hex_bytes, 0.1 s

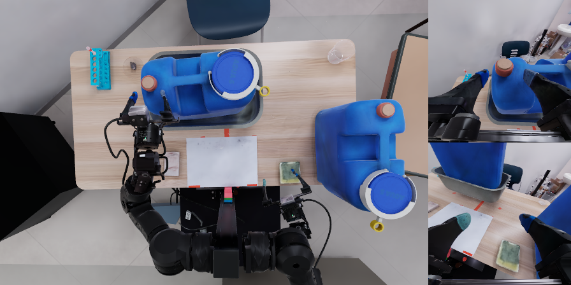R 180 1007 -141, -31 25 91, 93 -13 35, 94. L -214 782 116, -4 26 96, 100 0 4, 67. Camera 1214, -4 100 -3, 100 4 0

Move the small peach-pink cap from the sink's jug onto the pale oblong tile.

8008008008008008000007EE7FE81B80080080047C
